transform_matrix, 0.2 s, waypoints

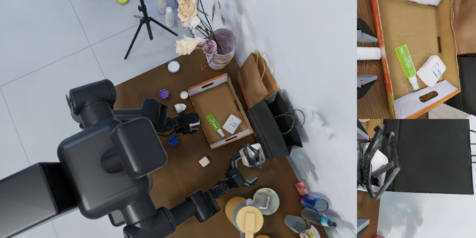R 456 -232 163, 95 14 -26, 14 -99 0, 107. L 314 62 88, 62 -14 -78, -22 -97 -1, 55. Camera 183 -98 1488, 5 15 -99, 90 -43 -2
right matrix: 0.261 0.143 0.955 0.456 0.038 -0.990 0.138 -0.232 0.965 0.000 -0.264 0.163; gripper: 0.107
left matrix: 0.755 -0.225 0.616 0.314 -0.178 -0.974 -0.137 0.062 0.631 -0.006 -0.776 0.088; gripper: 0.055

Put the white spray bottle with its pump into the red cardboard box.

right gripper: 0.106
left matrix: 0.761 -0.223 0.609 0.310 -0.174 -0.975 -0.139 0.062 0.625 0.000 -0.781 0.079
